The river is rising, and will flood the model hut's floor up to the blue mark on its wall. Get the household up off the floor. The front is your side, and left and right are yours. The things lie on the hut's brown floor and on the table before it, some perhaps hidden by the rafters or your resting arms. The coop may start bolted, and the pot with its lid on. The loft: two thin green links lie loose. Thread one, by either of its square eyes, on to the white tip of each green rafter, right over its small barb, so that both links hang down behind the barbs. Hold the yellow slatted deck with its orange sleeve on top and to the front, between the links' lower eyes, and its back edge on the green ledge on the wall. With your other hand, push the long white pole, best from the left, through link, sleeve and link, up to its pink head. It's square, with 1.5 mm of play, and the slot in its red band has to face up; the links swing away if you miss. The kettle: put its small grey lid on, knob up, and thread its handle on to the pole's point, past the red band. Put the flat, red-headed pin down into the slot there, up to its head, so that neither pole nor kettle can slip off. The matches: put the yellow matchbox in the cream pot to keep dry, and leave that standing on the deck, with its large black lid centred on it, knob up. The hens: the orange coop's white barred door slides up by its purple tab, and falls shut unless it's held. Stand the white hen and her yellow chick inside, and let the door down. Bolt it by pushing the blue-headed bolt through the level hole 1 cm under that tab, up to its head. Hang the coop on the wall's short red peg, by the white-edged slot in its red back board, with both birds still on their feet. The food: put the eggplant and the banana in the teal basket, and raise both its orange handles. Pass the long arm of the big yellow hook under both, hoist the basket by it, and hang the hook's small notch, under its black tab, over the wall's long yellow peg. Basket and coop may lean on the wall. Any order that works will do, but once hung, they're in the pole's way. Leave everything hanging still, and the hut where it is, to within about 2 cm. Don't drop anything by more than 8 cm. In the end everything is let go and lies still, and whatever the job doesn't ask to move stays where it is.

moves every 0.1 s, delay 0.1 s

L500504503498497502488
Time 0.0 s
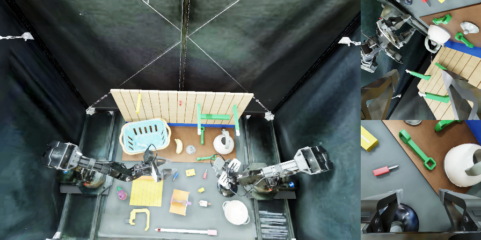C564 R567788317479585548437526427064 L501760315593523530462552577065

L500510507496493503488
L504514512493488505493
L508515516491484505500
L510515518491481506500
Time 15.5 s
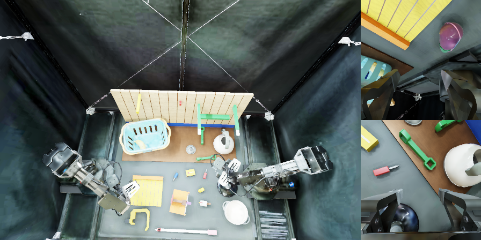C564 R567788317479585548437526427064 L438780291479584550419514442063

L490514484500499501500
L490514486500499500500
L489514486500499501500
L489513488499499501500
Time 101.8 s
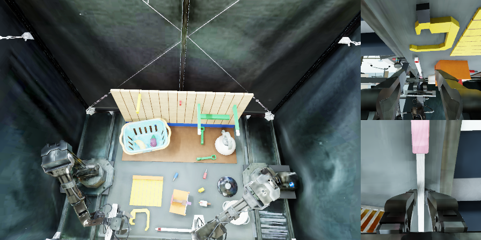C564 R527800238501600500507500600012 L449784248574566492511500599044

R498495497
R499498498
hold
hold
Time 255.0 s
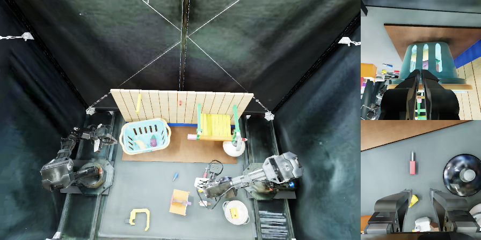C564 R547788295512594533405501530030 L420779351576565502497500600000

R500498500
R500498500
hold
hold
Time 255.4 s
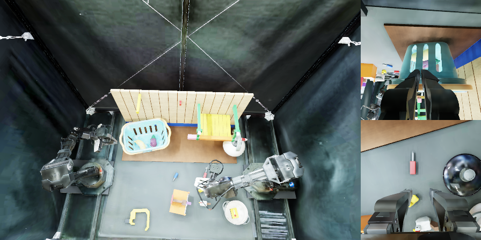C564 R546787295511594533405501531030 L420779351576565502497500600000

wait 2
R498511508
R494534526
R496557541
R501556540
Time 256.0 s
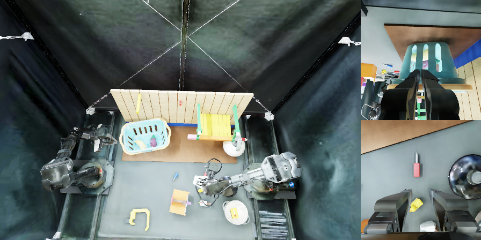C564 R544793300509594532405499531030 L420779351576565502497500600000

R505535523
R506516508500497498500
R506509501500497497500
R506507500501498497500
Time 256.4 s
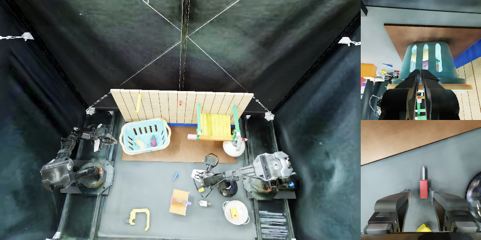C564 R544802308509594532405498532030 L420779351576565502497500600000

R506506500501498497500
R506506500501498497500
R505504499
R503503499
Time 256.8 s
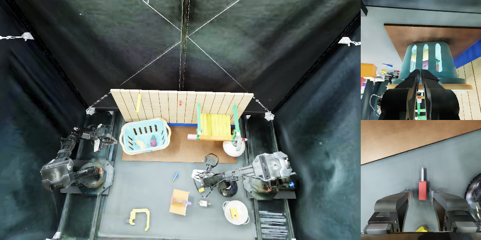C564 R544803308510594533405499532030 L420779351576565502497500600000

R502502499
hold
hold
hold
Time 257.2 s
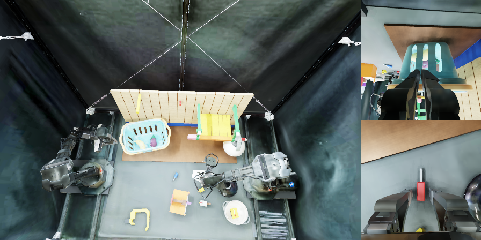C564 R545804308511594533405500531030 L420779351576565502497500600000

R500500500500500500470
R500499500500500500470
R499500500500500501484
R500500500500500500488
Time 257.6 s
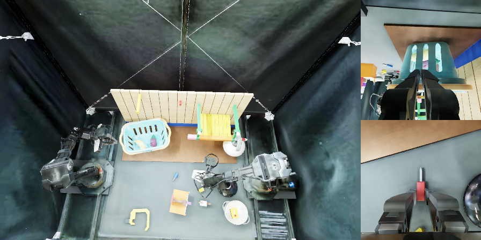C564 R545804308511594533405500530013 L420779351576565502497500600000

R500500500500500500488
R500500500499501500488
R500494500
R500488500
R499485500
R497481500
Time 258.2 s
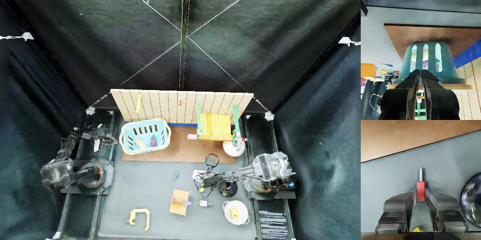C564 R546803308513594533405502530013 L420779351576565502497500600000

R494479500
R493480500500500503490
R493486500500500503490
R493491500500500503490
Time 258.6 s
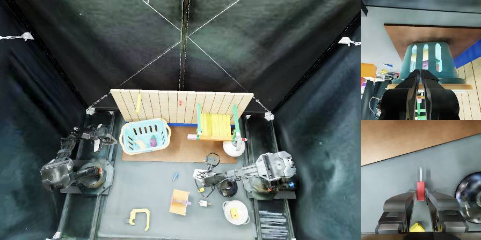C564 R547799308513593533405503530013 L420779351576565502497500600000

R493493499500500503490
R493493500
R493493500
R493493499500500503490
R495495499
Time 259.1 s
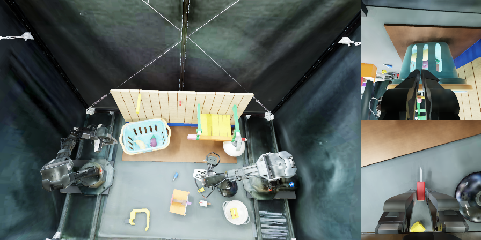C564 R547798308513593533405502531013 L420779351576565502497500600000

R497497500
hold
hold
hold
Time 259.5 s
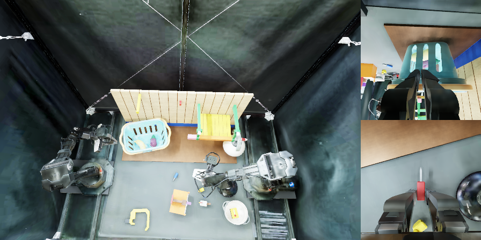C564 R545797308511594533405501530013 L420779351576565502497500600000

hold
R499493502498503501490
R499475509494511504490
R500451517488520508490
R504427525483527513490
R510411526479528516490
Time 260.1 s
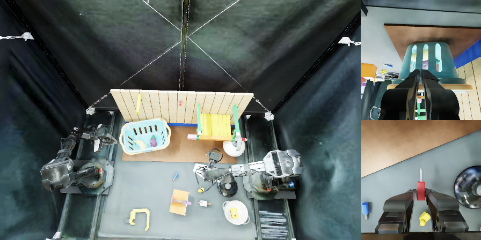C564 R545789309509596526408498540013 L420779351576565502497500600000

R516405520478525519490
R521409512479520520490
R521423505483513519490
R515448501489507514490
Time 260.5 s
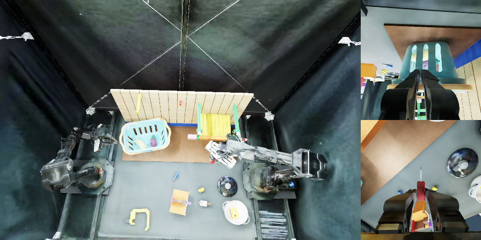C564 R551752317488599499428492569013 L420779351576565502497500600000

R506475500494503507490
R500493500497501502490
R498500501
R497501502
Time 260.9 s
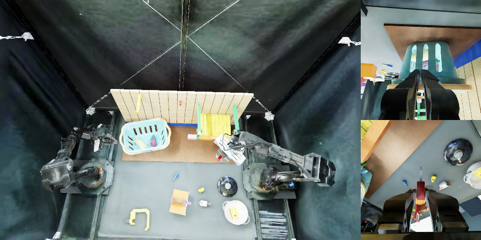C564 R554742317479598493432490572013 L420779351576565502497500600000

R497502502
R497502502
R498502502
R498502502
R498501501
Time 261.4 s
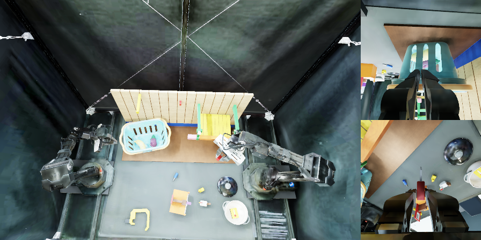C564 R554742317479598493432491572013 L420779351576565502497500600000

R499501501
hold
R502500501
R506500505498502500490
R513500509496504499490
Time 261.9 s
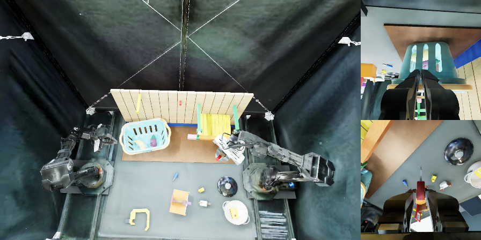C564 R554742318479598492432491573013 L420779351576565502497500600000

R521499513494507499490
R527499514492509500490
R532499514490510501490
R534498512488510502490
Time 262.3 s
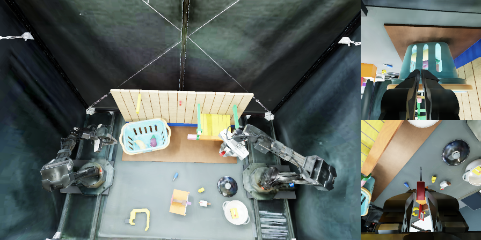C564 R560741323477597488438496578013 L420779351576565502497500600000

R535497510487511504490
R534495506487511506490
R532494504488511507490
R529493501489510509490
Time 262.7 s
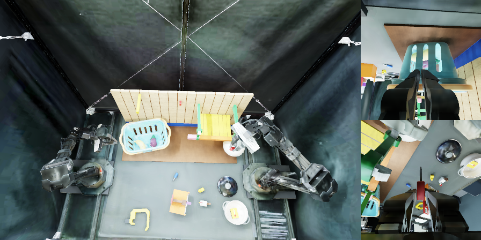C564 R572738329469593479449503586013 L420779351576565502497500600000

R525492499490510511490
R521492497492510511490
R517492497494509511490
R513493496495507511490
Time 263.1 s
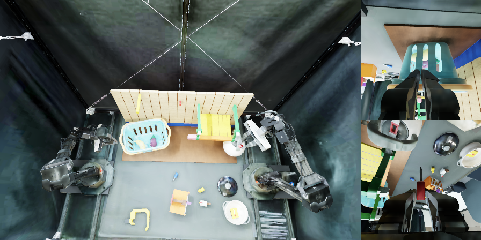C564 R581734330454586476460504592013 L420779351576565502497500600000

R510494496496505510490
R507496496496504508490
R503499495497503505490
R500501495498501503490
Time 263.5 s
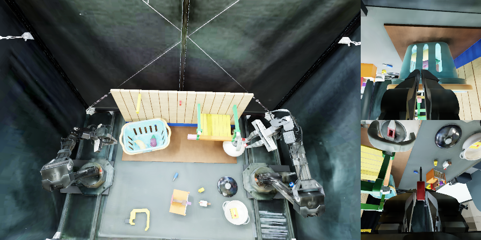C564 R585731330444580478466502594013 L420779351576565502497500600000

R499502496
R499503496497499501490
R499503497
R499503497
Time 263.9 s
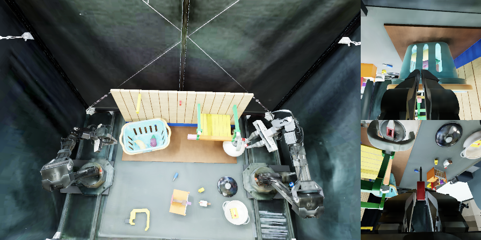C564 R585731330443579479467502594013 L420779351576565502497500600000

R499502498
R499502499
hold
hold
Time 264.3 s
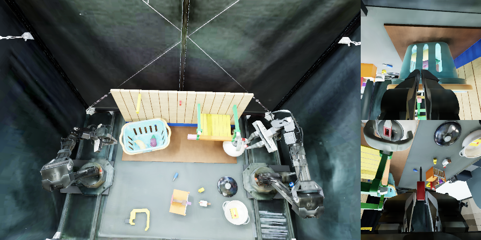C564 R585731329443579477467503594013 L420779351576565502497500600000

hold
R500502502499501502490
R500506507496503507490
R501510517494508514490
R504513526493514520490
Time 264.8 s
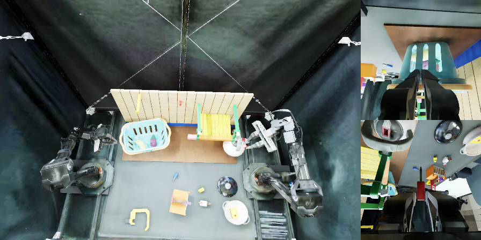C564 R585733330438574475468504595013 L420779351576565502497500600000

R508512532494519525490
R512510536496523528490
R516507535499524527490
R516504530501521523490
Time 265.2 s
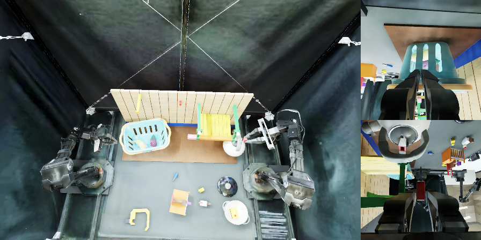C564 R588737340417554485485504599013 L420779351576565502497500600000

R512501521502516515490
R505500510501508507490
R501499503501503503490
hold
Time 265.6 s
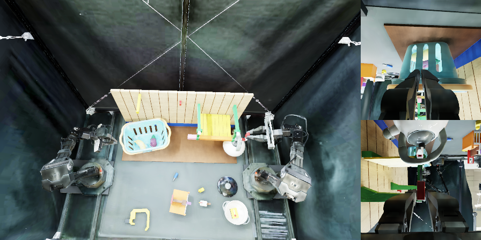C564 R593739348407536504505502600013 L420779351576565502497500600000

hold
hold
hold
hold
hold
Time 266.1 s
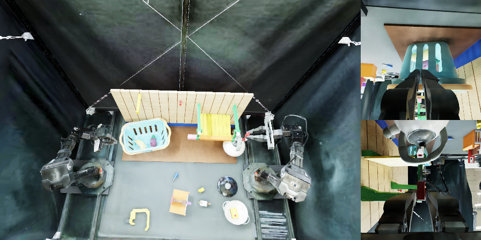C564 R593739348407535504505501600013 L420779351576565502497500600000

hold
R500501500
R501503500
R500504500
R500505501
R500504501
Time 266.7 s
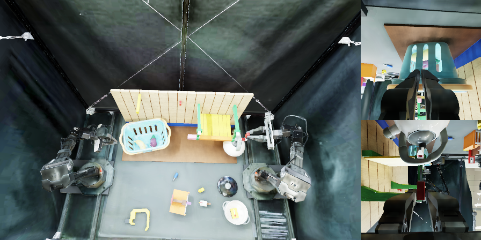C564 R593739348406535505505501600013 L420779351576565502497500600000

R500505500
R500505500
R500507499
R500507500
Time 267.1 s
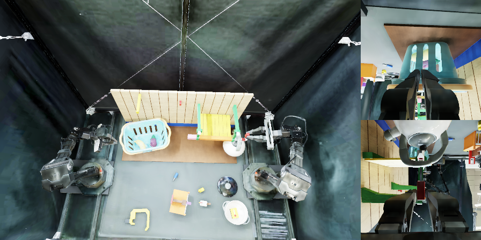C564 R593741348406535505505501600013 L420779351576565502497500600000

R500505500
R500503500
R500502500
hold
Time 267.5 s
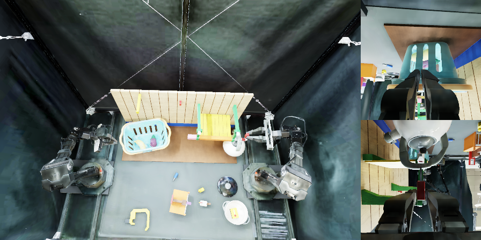C564 R593742348406535505505501600013 L420779351576565502497500600000

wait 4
R500501500
R500503501499500500490
R500504501
R499504501499500501490
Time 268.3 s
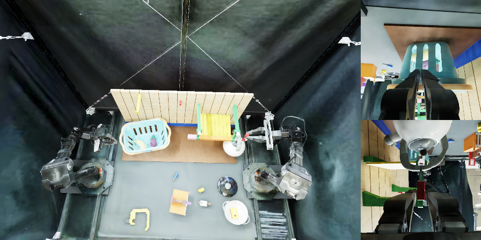C564 R593743348407535505506502600013 L420779351576565502497500600000

R499503500
R499504500
R499504500
R499504500
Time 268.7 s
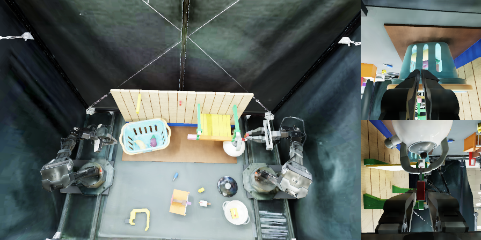C564 R593744349406535505506502600013 L420779351576565502497500600000

R499503499
R499504499
R499504500
R499505500
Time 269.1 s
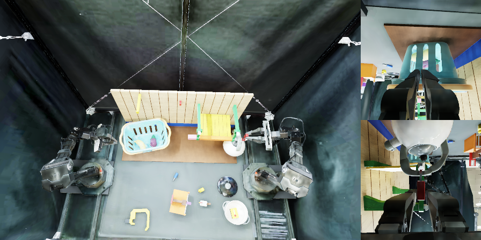C564 R593746349406534505506502600013 L420779351576565502497500600000

R499504499
R499502499
hold
hold
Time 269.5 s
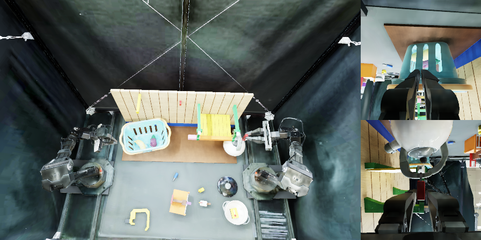C564 R593747349406534505506502600013 L420779351576565502497500600000

hold
R499502499
R499504499
R500505499
R500505500
R500505500
R500503500
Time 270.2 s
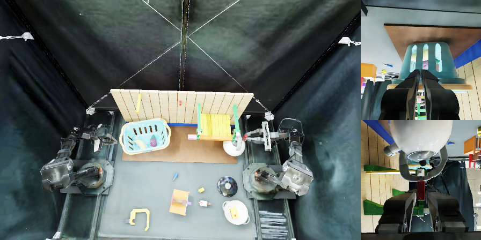C564 R593748349406534504506502600013 L420779351576565502497500600000

R500504500
R500504500
R500504500
R500505500
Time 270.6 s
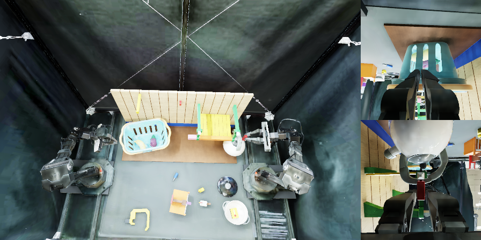C564 R593750349406534504506502600013 L420779351576565502497500600000

R499505499
R499504500
R500503499
R500503499
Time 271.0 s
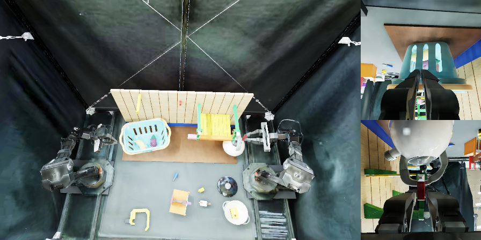C564 R593751349406534505506502600013 L420779351576565502497500600000

R500502499
R500502499
R500502499
R500502499
hold
R500502499
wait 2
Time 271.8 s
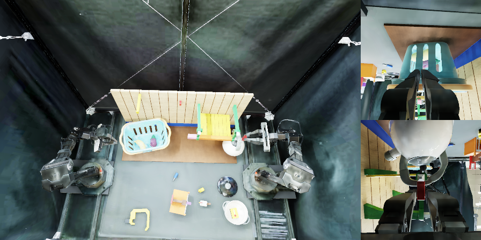C564 R593751349406534505506502600013 L420779351576565502497500600000

hold
hold
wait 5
R500500501500500500517
R500500500500500500517
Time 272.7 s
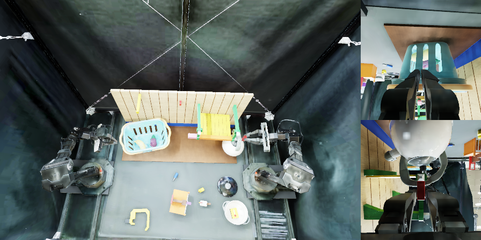C564 R593751348406534504506502600013 L420779351576565502497500600000

R500500500500500500513
R500497501
R500497501
R500497501
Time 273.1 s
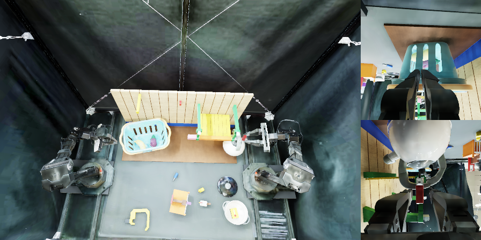C564 R593752348407535504505503600029 L420779351576565502497500600000

R500498502
R503493501
R507488501
R509485501
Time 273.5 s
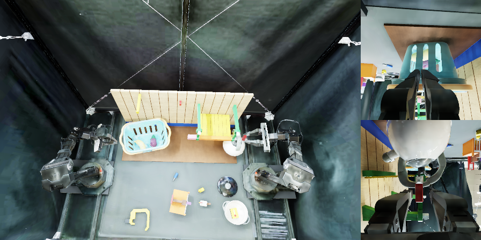C564 R593751348406534503504503600029 L420779351576565502497500600000

R511484502
R512484503
R512484503
R509489502
